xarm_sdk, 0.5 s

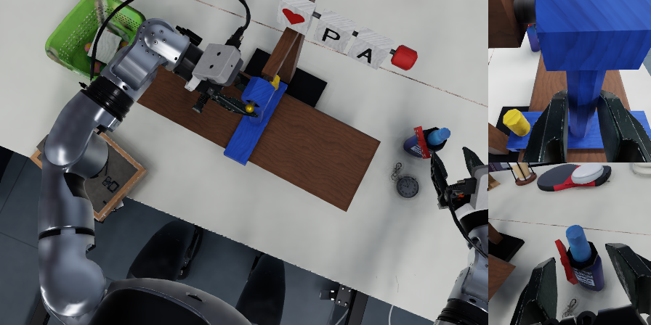R 388 -279 138, 82 46 -34, 50 -87 0, 45. L 340 28 171, -9 -92 -38, -99 10 0, 20. Camera 133 -37 833, 18 7 -98, 37 -93 0
right.set_servo_cartesian([387.6, -279.1, 137.9, 180.0, -69.9, 29.7])
right.set_gripper_position(467)
left.set_servo_cartesian([340.0, 27.6, 170.8, -179.4, -67.9, -96.4])
left.set_gripper_position(208)

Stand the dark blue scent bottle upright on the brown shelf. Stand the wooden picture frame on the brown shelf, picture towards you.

right.set_servo_cartesian([387.5, -279.0, 137.9, 180.0, -69.9, 29.7])
right.set_gripper_position(471)
left.set_servo_cartesian([339.8, 29.4, 172.2, -178.8, -67.9, -96.7])
left.set_gripper_position(440)
